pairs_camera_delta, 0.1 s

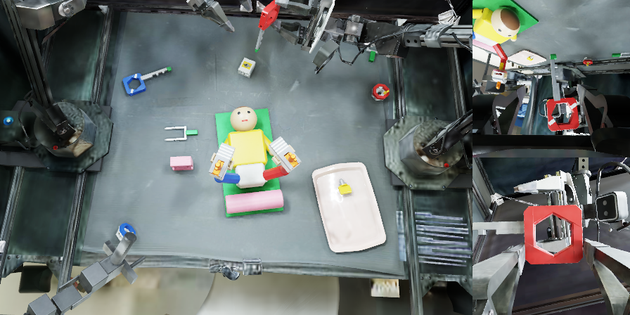R 91 -323 781, -98 -18 -6, 13 -42 -90, 54. L 8 -328 810, 67 66 34, 57 -75 34, 70. Camera 909, 1 -28 -96

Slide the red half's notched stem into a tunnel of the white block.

R: position x=-16 y=+8 z=+25 rotation rx=+1.0 ry=+0.6 rz=-2.8 grip=-41 | L: grip=+1
